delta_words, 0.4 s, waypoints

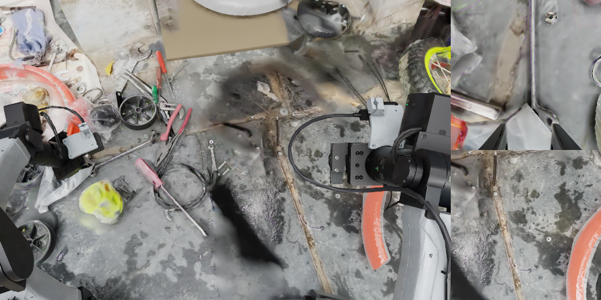R 244 547 223, -1 88 47, 100 1 2, 98. L -368 783 320, 24 93 28, 47 14 -87, 31. Camera 859, 0 91 40, 100 0 0

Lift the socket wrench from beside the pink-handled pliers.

L right 26 down 47 away 23 tipnear 5 ccw 2 tipright 1 close 1
